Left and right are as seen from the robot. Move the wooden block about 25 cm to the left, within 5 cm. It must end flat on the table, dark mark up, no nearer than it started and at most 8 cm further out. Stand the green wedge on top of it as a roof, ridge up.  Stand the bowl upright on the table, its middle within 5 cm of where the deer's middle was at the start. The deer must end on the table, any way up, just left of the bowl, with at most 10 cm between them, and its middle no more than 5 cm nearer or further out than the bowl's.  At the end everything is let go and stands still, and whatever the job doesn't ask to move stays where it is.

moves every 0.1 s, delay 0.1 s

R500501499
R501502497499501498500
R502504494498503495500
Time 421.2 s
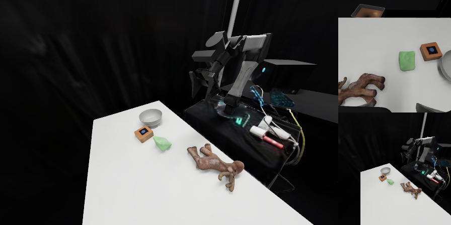C533 R536549352437568462449502586073

R503508489496506492500
R505513484495508489500
R507520479495510485500
R509522477495512482500
R509522475494515481500
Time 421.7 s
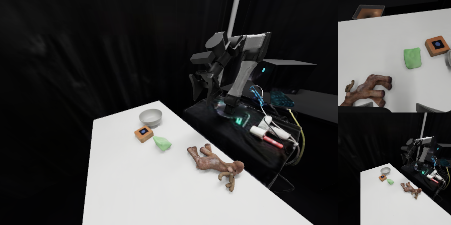C533 R538551346443572462458514589073

R509522473494518481500
R510524471494520480500
R511526469495522479500
R512527469496524479500
R512527468496526480500
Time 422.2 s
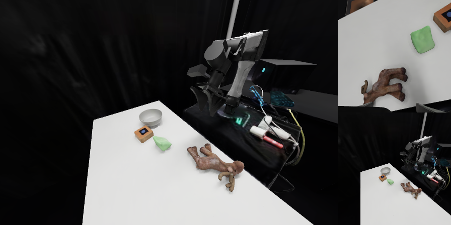C533 R542559334455583467483528594073

R512528468497528481500
R512529468498529482500
R513530469500529483500
R513531470501530484500
R512530471502530486500
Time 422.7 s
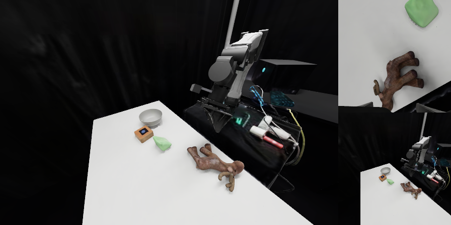C533 R547568322465591476517531594073

R511531473502529488500
R511530475503528490500
R511530479504527491500
R511530481505525493500
R510529483505523495500
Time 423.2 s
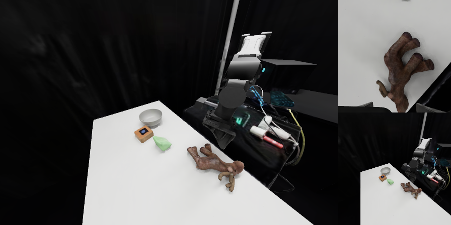C533 R553578311474596490552523582073

R509527486505521496500
R507524489505519497500
R506522492505516498500
R505519495505512498500
R504516498504508499500
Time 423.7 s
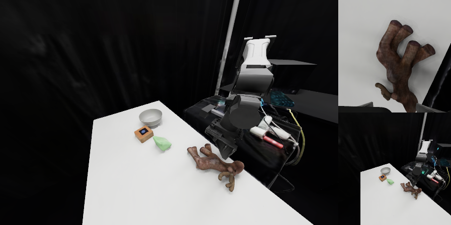C533 R555584306477597497568519571073

R503513500504505499500
R503512501504503499500
R503512501504501499500
R504512502504500499500
R504512502505499499500
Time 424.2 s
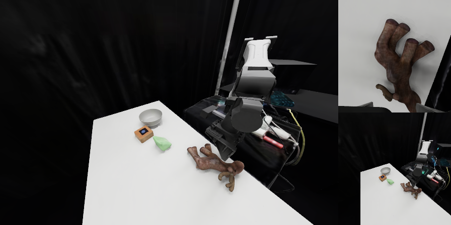C533 R555585305477597499573518566073

R504510502504499499500
R502506501
hold
hold
hold
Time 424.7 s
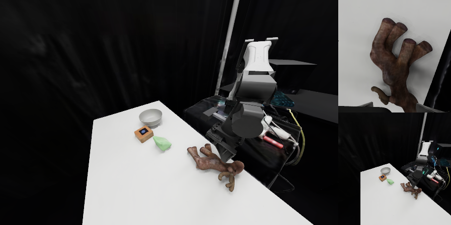C533 R556587305478597502572515567073

R496515503
R492529505
R492537509
R497547516505499497500
R494548515505499497500
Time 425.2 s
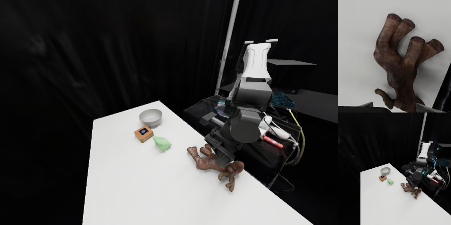C533 R554594303475597498572520567073

R494544514504499497500
R496540513504499497500
R499528513504499497500
R500517513504499498500
R500510512503500498500
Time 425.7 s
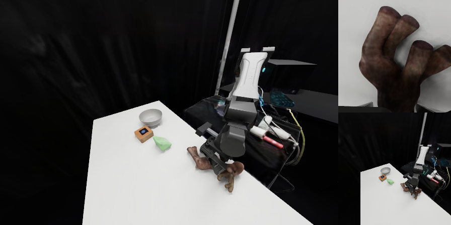C533 R552606303476597500572518567073

R500509512
R500509512
R500509512
R500507510
R500504506
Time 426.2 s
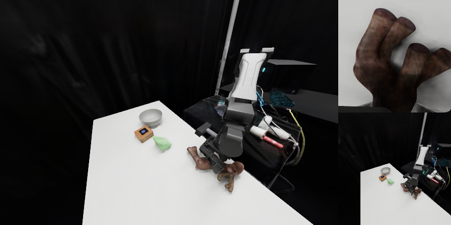C533 R552607305477597502573516567073

R500502502500499500460
R501501501500499500460
R501500501500499499460
R501500501500500499460
R501499501500500499460
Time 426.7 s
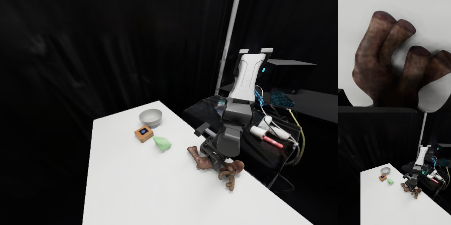C533 R552608306477597502572516568050

R501499500500500500460
R501486500
R501473500
R499463498
R495456491495500502490
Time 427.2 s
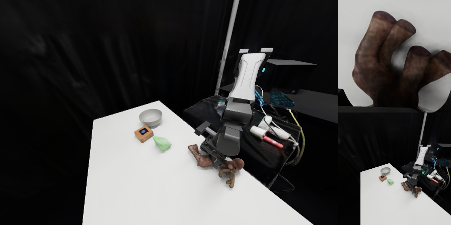C533 R555607310481598508572508569050

R490458484492500504490
R488463481491500506490
R490470484492500505490
R493475487493500504490
R493475487493500504490
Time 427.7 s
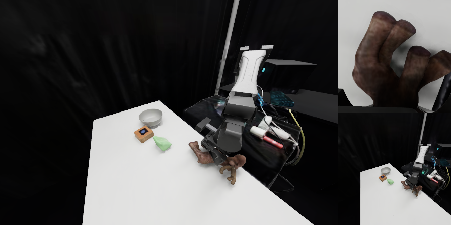C533 R554603309481598508572509568050

R493475487493500504490
R493478488494500504490
R496484492496500503490
R499494497
hold
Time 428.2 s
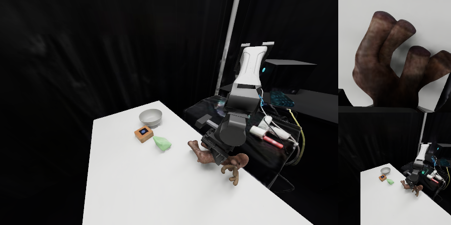C533 R552596306477597501572516568050

R501503500
R501503500
R501502500
R500503500
R500503500
R500502500
R500502500
R500502501
R500502500
R507502488500496500490
R515502475500492500490
R520504468500490500490
R527508465501487499490
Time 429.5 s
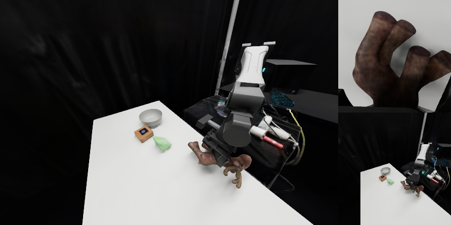C533 R554594300476597498569518571050

R528509467502486499490
R526509468502486499490
R526508466502486499490
R527508465502485499490
R526509466501485499490
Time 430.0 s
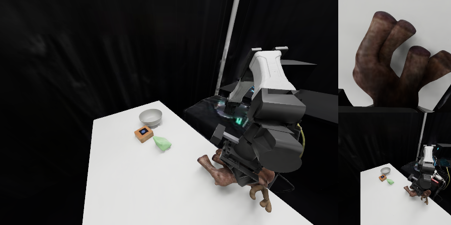C533 R563594285476597495556518581050

R528509466501485499490
R529509466502485499490
R528509466502485499490
R528512466501485499490
R526515469501485498490
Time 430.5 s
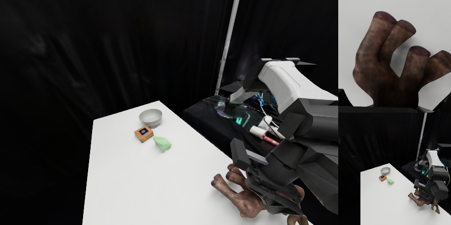C533 R572594270476597490542519589050

R520515479502489498490
R517521486503491498490
R514524490503492498490
R514526491503493499490
R514526493503493498490
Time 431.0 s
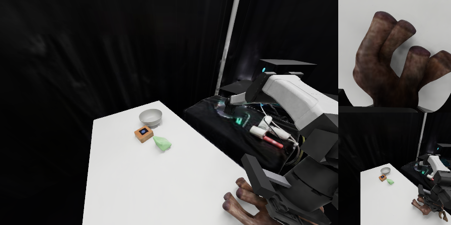C533 R575598263478597488534519592050

R513521496503494498490
R511518498503495498490
R509517499502496499490
R509518500502497499490
R509521501503497499490
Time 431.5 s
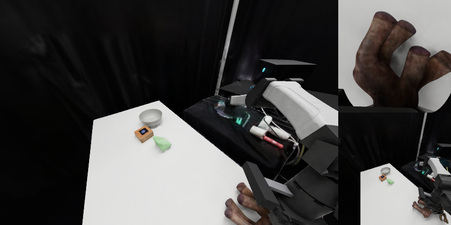C533 R576601261478597487532520593050

R510525505505497498490
R510527505505497498490
R509527505505497498490
R510525506505497498490
R510524507506497498490
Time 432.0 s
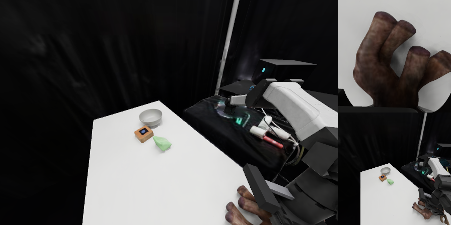C533 R576602260478596486531520593050

R510523507506497498490
R510522507505497498490
R510520506505497498490
R508516505504497498521
R506511504503498499521
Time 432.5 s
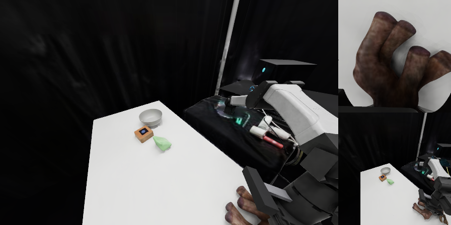C533 R578607261479597489530517594050

R503506503502499499520
R501503503
R500502502
R500502502
R499502502
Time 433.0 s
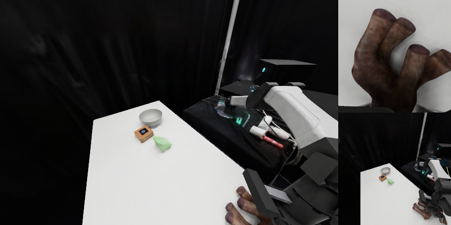C533 R579608261480597490529515594071

hold
hold
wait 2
R499483499498499501500
R499467500496498502500
R499445499494497504500
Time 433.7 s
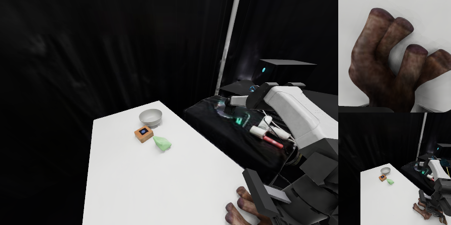C533 R579608262480598492528514595071

R499424497491496505500
R497427491488497506500
R487423490484495508500
R480427501486493510500
R472446517491491510491
